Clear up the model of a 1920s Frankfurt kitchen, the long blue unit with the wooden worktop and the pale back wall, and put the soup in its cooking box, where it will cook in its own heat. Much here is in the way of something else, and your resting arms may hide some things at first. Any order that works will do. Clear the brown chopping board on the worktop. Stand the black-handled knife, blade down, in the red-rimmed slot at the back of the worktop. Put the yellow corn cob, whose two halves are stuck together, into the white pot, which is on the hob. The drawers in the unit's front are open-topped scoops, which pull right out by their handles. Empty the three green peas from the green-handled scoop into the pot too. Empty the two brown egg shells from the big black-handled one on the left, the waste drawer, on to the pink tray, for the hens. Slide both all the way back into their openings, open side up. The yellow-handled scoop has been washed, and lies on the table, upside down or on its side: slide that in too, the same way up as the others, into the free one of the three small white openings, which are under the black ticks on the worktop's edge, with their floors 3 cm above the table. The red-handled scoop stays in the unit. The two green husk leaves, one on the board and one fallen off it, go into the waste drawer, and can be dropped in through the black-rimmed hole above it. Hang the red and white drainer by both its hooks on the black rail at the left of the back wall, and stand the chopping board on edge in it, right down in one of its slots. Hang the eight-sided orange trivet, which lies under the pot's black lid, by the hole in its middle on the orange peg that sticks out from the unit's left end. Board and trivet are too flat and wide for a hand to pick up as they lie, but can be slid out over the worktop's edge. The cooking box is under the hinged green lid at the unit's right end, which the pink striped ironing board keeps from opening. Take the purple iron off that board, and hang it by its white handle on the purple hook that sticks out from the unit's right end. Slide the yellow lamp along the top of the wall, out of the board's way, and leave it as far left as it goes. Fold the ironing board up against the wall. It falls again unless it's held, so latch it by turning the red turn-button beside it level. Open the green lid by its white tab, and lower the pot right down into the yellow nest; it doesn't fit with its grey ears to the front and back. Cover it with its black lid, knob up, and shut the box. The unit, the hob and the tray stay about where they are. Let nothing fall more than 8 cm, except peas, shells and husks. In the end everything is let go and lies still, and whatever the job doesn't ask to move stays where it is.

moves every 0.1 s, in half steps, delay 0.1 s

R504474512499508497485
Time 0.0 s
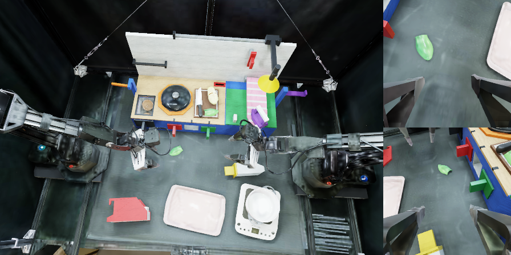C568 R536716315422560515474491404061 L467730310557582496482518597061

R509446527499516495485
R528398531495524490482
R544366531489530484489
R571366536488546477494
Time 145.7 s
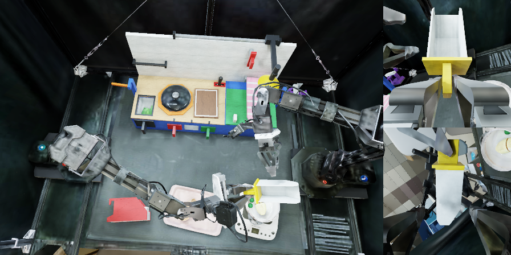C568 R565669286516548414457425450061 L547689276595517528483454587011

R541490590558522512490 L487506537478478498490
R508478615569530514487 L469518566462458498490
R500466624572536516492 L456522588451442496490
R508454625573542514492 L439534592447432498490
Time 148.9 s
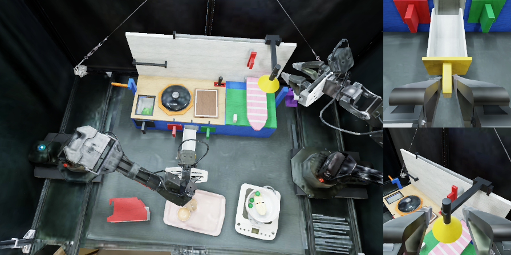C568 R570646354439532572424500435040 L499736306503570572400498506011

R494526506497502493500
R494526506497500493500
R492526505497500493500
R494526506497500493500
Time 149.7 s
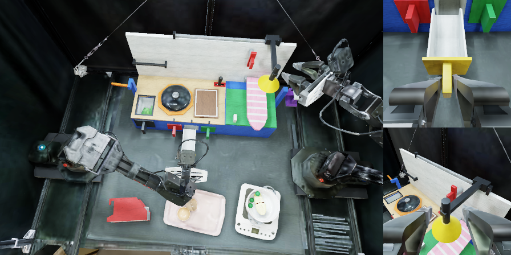C568 R570646354439533572423500436040 L499736307503569572400498506011

R494526506498500492500
R495526509498502492500
R497526510498502492500
R496528507495502492500
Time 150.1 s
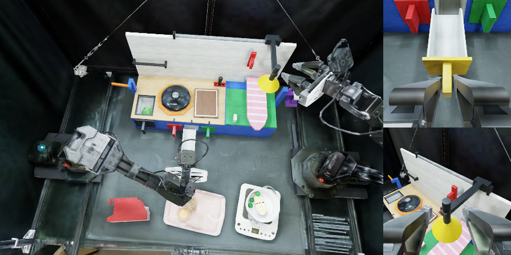C568 R570646354439532572424500435040 L498736307503569572400498506011

R496528507495502492500
R496526507497502493500 L506498494499500497490
R495524509497502493500 L509500489498500496490
R496526507497502493500 L514498485498502496490
R496528507497502493500 L517498480496502495490
R494526506497500493500 L514498481496504495490
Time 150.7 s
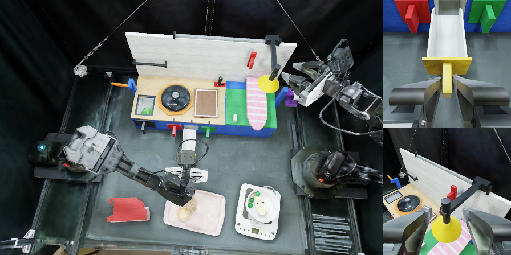C568 R570646354439532572423500436040 L499736306504570572400499506011

R494526506497500493500 L511500486
R494526506497500493500 L507500488
R495528509496502491500 L507500488
R498528508496502491500 L507498488
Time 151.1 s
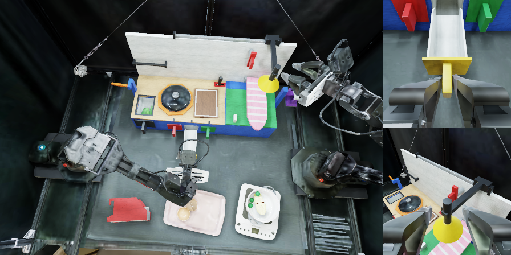C568 R570646353438532572424499435040 L500736306505570571400500506011

R498528508496502491500 L505500489
R496526507497502493500 L505500489
R495524509497502493500 L507498488
R496526507498502492500 L505500489
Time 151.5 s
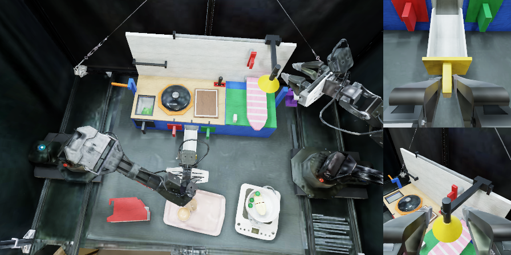C568 R570646353439533572424500435040 L500736306505570571400500506011

R494526506497502493500 L505500489
R494526506497502493500 L505500489
R494528506495500492500 L506498490
R494528506495500492500 L505500489
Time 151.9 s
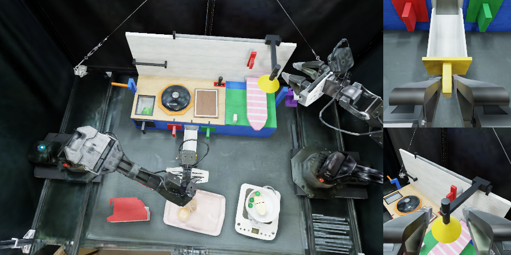C568 R570646354439532573423500436040 L500736306505570571400500506011

R496526507498500492500 L506498490
R497526510498502492500 L506498490
R497526510498502492500 L505500489
R497526510498502492500 L505500489
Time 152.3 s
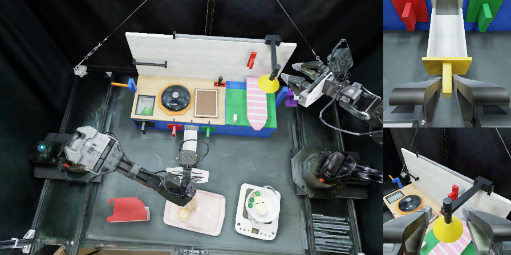C568 R570646353438533572424500435040 L500736306505570571400500506011

R497528510497502493500 L504498493
R497528510497502493500 L502500497500502500490
R498526511498502492500 L501500503
R499528509496502491500 L498500508499502502490
R498528508496502491500 L497500520
R497528510496502491500 L500496531
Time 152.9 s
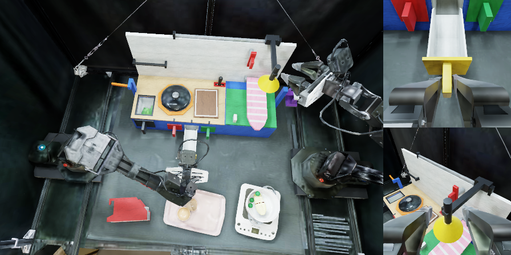C568 R570646353438533572424500435040 L500737307505570571400499507011

R497526510497504493500 L506492541
R497526510497504493500 L508490545
R498524508497502493500 L507490554
R494528506496500491500 L506488560
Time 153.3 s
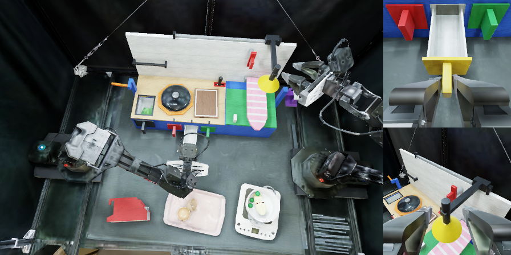C568 R570646354439532572423500436040 L500737313504570571400499507011

R496526507498500492500 L506488553
R496528507498502492500 L503492544
R498524508497502493500 L503494542500498500516
R496526507497502493500 L503494534498500499516
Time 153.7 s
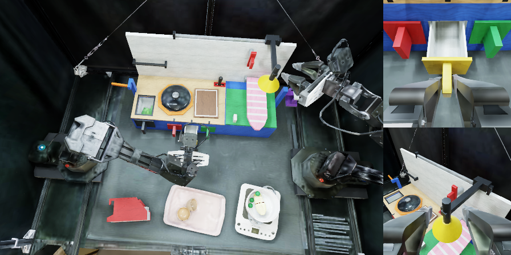C568 R570646353439533572424500435040 L500737321505570571400499508011

R496526507497502493500 L505490543498500499512
R496526507497502493500 L508486549
R494526506495500492500 L508486561
R494526506497500493500 L506486567
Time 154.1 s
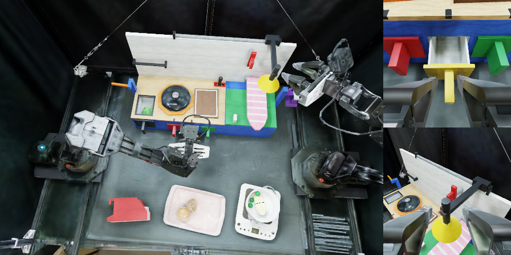C568 R570646354439533572424500436040 L501736330504570571400498507025

R496528507498502492500 L505490557
R497528510498502492500 L507492542
R496528507495502492500 L507492530
R496528507495502492500 L506492525
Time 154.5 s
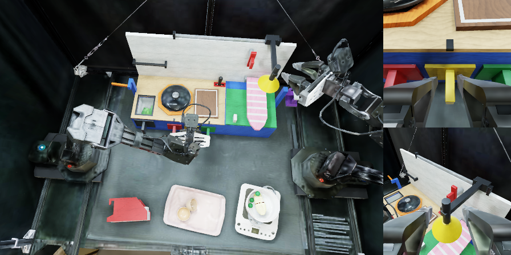C568 R570646354439532572424500436040 L501736339504570571400498507025

R496526507498500492500 L504490524
R496528507498500492500 L500492523
R496526507497502493500 L500478504
R497526510497502493500 L499464483
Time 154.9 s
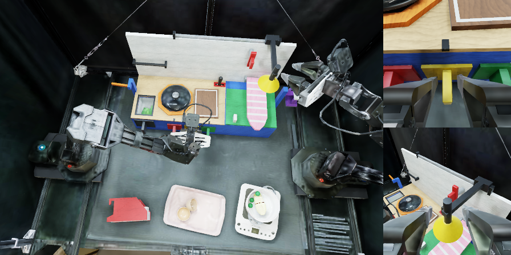C568 R570646353438532572424500435040 L502736339505571570400498509025

R498526508498502492500 L500450458500498496500
R498526508498502492500 L507440431500500493500
R498526508498502492500 L511448427500504493500
R496528507495502492500 L512460437499504495500
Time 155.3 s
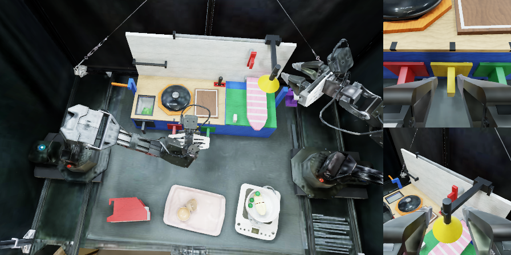C568 R570646353439532572424500435040 L500730334503570572400498506025

R496528507495502492500 L511474462498502496500
R496528507497502493500 L512480479496502495500
R496526507497502493500 L510486487496502495500
R496526507497502493500 L512486488499502495500
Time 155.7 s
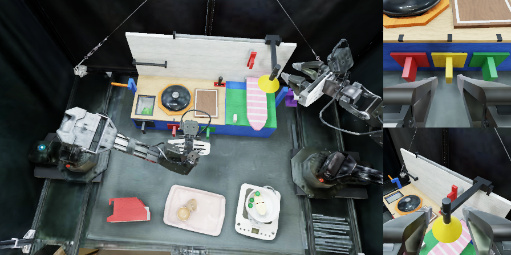C568 R570646354439532572424500435040 L500727329503570572400498506025

R496528507495502492500 L511488490
R494528506495502492500 L511488490
R494526506495500492500 L512488488499504495500
R494526506497500493500 L510490487498504496500
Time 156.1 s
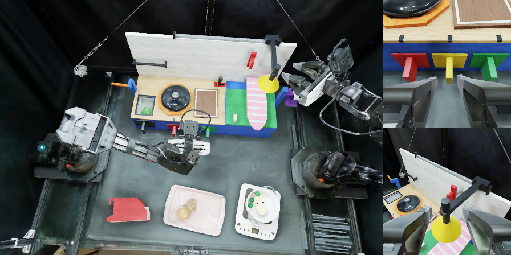C568 R570646354439533572423500436040 L500727329503570572400498506025

R494524506497500493500 L513488487498504496500
R497526510497502493500 L512488488498502496500
R497526510498502492500 L510488487499502495500
R497526510498502492500 L510490487498502496500
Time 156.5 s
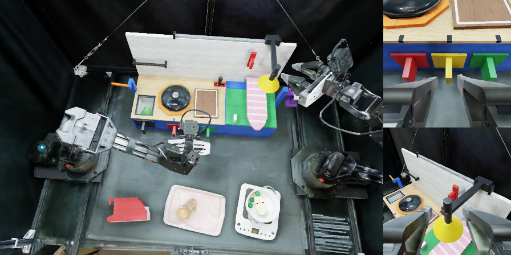C568 R570646353438533572424499435040 L501727329503570572400498506025

R497526510498502492500 L510490487498504496500
R497526510498502492500 L510490487498504496500
R497528510498502492500 L510490487498502496500
R497526510498502492500 L510490487498502496500
R498526508498502492500 L497488475491494504500
R498526508498502492500 L483486462485486510500
R498526508497502493500 L464490440469470523500
R496528507495502492500 L450496425457456532500
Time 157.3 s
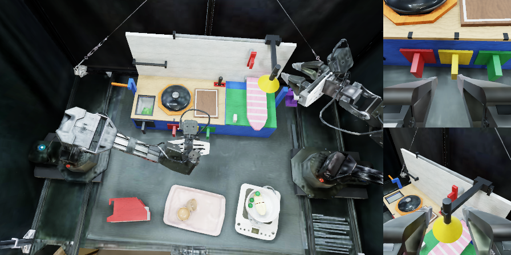C568 R570646353439532572424500435040 L498726326494574567400493499025

R496528507495502492500 L440504417448448539500
R496526507497502493500 L438508418447444540500
R496526507497502493500 L437506422446444539500
R496526507497502493500 L439506419446446539500
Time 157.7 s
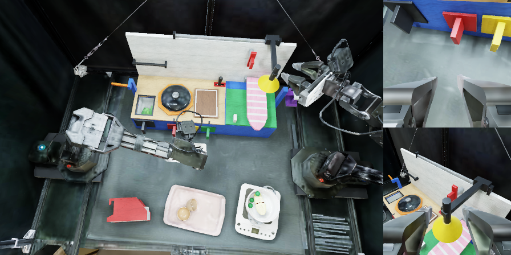C568 R570646353439533572424500435040 L487725312459583537409466475025

R496526507497502493500 L440504417445444541506
R496526507497502493500 L440502417445444541506
R494526506495500492500 L442500418447444540500
R494528506495500492500 L438502418446442542500
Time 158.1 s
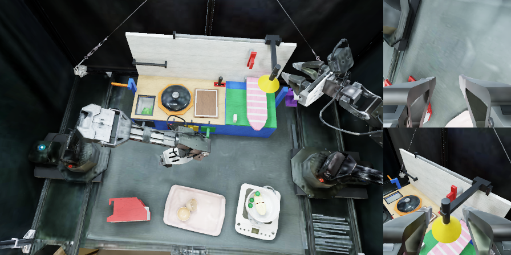C568 R570646354439532572424500436040 L477724299433574492433436464030

R494526506497500493500 L436502417445442544500
R497526510498502492500 L438502418445442544500
R498526511498502492500 L439502419447442545500
R497526510498502492500 L442500418448442543500
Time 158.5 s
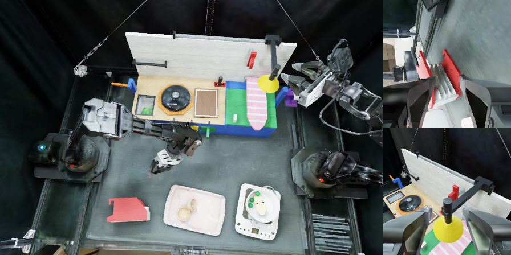C568 R570646353438533572424499435040 L466724287427546449465411471030

R497526510498504492500 L444502419457450537500
R497526510498504492500 L447504421463458529500
R496528507495502492500 L460504436480474518500
R494530506495500492500 L471504452491488511500
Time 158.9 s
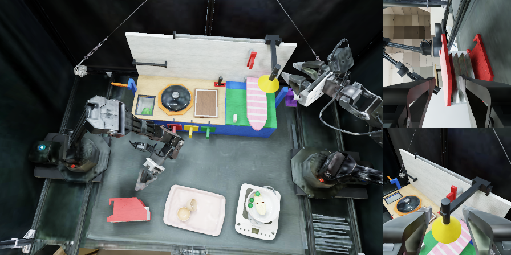C568 R570646354439532573423500436040 L457724276439516423489401488030

R496528507495500492500 L485504467497496505500
R496526507498502492500 L494500480
R497524510498502492500 L498500487
R495526509498502492500 L499500490
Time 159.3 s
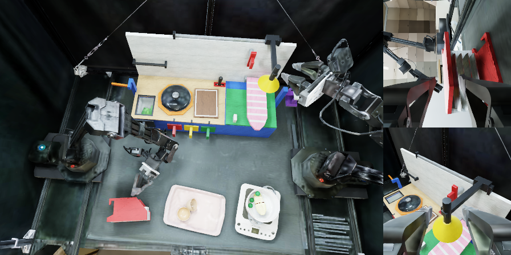C568 R570646353439533572424500435040 L455725273441513420492401490030

R496526507497502493500 L499498490
R496526507497502493500 L499498490
R494526506495500492500 L499500490
R494526506497500493500 L499500490
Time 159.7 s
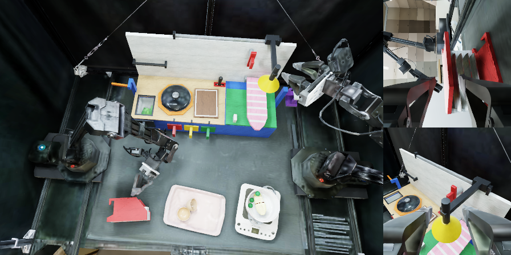C568 R570646354439532572423500436040 L455725273441513420492401490030

R494526506497500493500 L500500493
R497526510498502492500 L500500493
R497526510498502492500 L499500495
R498526508498502492500 L500500493
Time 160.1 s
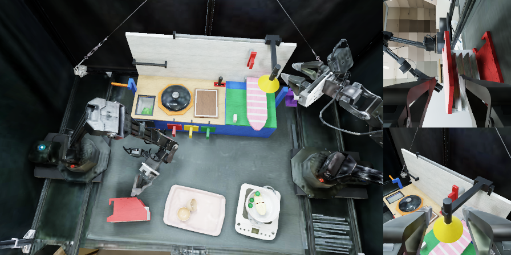C568 R570646353439533572424500435040 L455725272441513420492401490030

R497526510498502492500 L500500493
R498528508496502491500 L499500495
R496526507497502493500 L500500493
R498526508497502493500 L500500493
R496526507497502493500 L500500493
R496526507498502492500 L500500493
R496526507498502492500 L499500495
R496528507495500492500 L500500496
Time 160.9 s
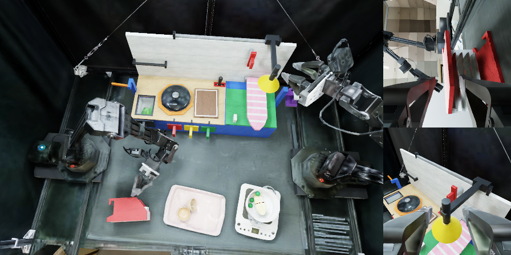C568 R570646354439532573423500436040 L455725272441512420492401490030

R494530506495500492500 L499500497
R496528507495502492500
R497526510497502493500
R496526507497502493500
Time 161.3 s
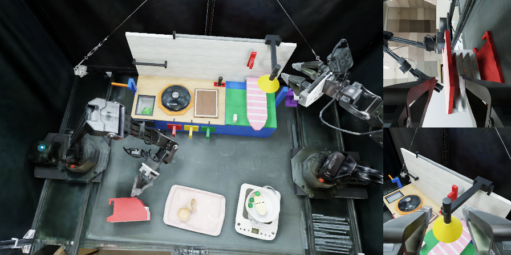C568 R570646353439533572424500435040 L455725272441512420492401490030

R496526507497502493500 L495504490501500498500
R496526507495502492500 L489508484502502497500
R496528507495502492500 L482508475
R496528507495502492500 L478506470
R495526509498502492500 L479504469
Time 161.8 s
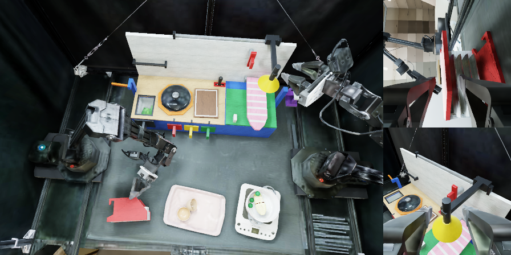C568 R570646353439533572424500435040 L452726269441514421492401489030

R495526509497502493500 L480502471
R494526506497502493500 L490500482499500497469
R494526506497502493500 L495498492499500497469
R494526506497500493500 L499498497499500497482
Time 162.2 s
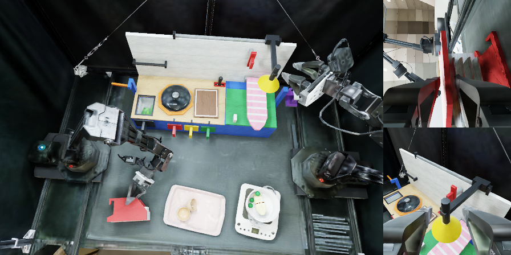C568 R570646354439532573423500436040 L449727265440513421491401490013

R494528506495500492500 L501502498501500498492
R494528506495500492500 L501502498501500498492
R497526510498502492500 L500502500501500498492
R497526510498502492500
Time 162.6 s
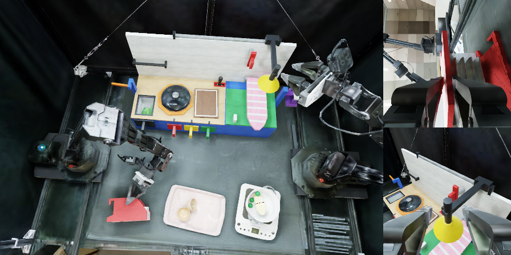C568 R570646353438533572424499435040 L449726265440513421491401490008

R497526510498502492500
R497526510498502492500
R497526510498502492500
R497526510498502492500
R497526510497502493500
R497526510497502493500
R498528511496502491500
R499528509496502491500
R498526511498504492500
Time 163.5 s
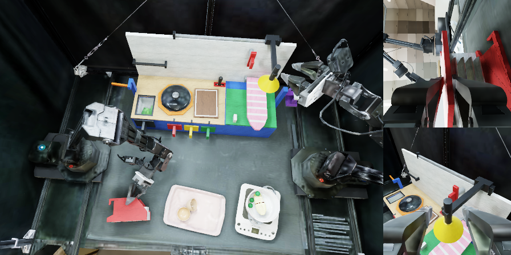C568 R570646353438533572424499435040 L449726265441513421491401490008

R497526510498504492500
R496526507497502493500
R494528506495500492500
R494528506495500492500
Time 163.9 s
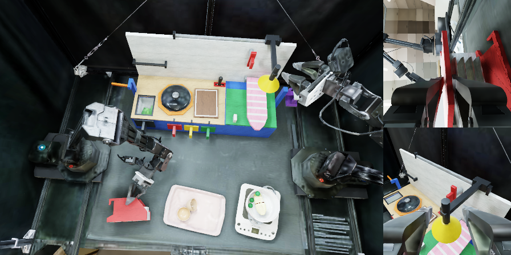C568 R570646354439532572423500436040 L449726265441513421491401490008

R496526507498502492500
R497526510498502492500
R496526507498502492500
R496526507497502493500
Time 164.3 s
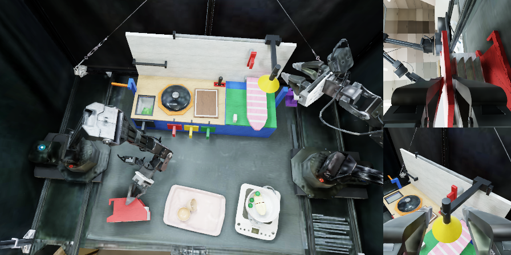C568 R570646354439532572424500436040 L449726265441513421491401490008

R496526507497500493500
R494528506495500492500
R496526507497502493500
R498526508498502492500
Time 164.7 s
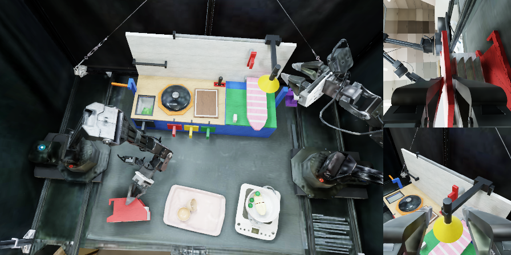C568 R570646353438532572424500435040 L449726265441513421491401490008

R496528507496502491500
R498526508497502493500
R496526507497502493500
R496526507497502493500
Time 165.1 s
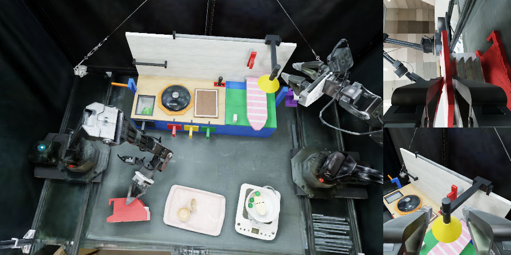C568 R570646354439533572424500435040 L449726265441513421491401490008

R494526506497502493500
R494526506497500493500 L500476500
R492528505495500492500 L500452500
R494528506495500492500 L499420502
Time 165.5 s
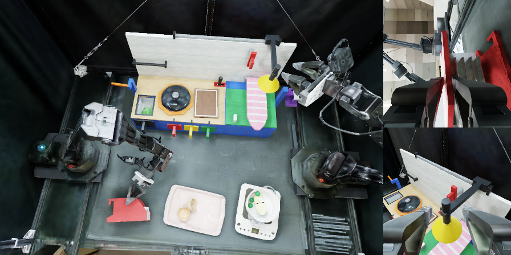C568 R570646354439532572424500436040 L449725265441515421490401489008

R498528508496502491500 L500396504498504499493
R496526507498502492500 L493394524506520483493
R497526510498502492500 L487404544513536463493
R495526509497502493500 L492424563524546449493
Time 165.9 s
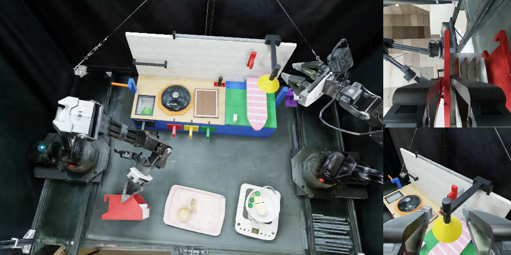C568 R570646354439533572424500435040 L448711267436523426481403486007

R496526507497502493500 L498438576533550443493
R496526507498502492500 L508440591541546441493
R496528507495502492500 L514438600546542439493
R494528506495500492500 L519444615551538440493
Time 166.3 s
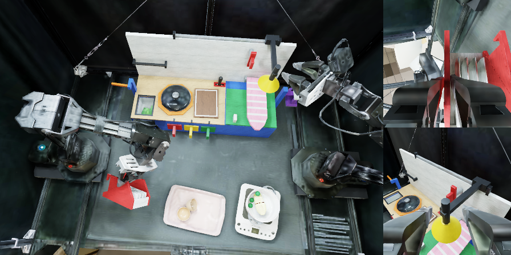C568 R570646354439532573423500436040 L446700279434559454444420477007

R492526505495500492500 L524450627554534439493
R494526506498500492500 L526462642557532441493
R495526509498502492500 L526472657559530442493
R495526509498502492500 L524484669560530448493
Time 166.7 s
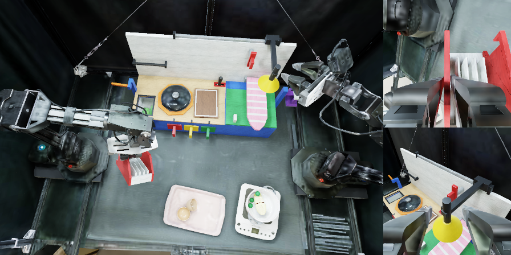C568 R570646353439533572424500435040 L449694300457590492414456474007

R496524507497502493500 L517492679560528455493
R494524506497500493500 L508486683565532467493
R494526506497500493500 L502474681568536473493
R496526507497500493500 L498460672569538483493
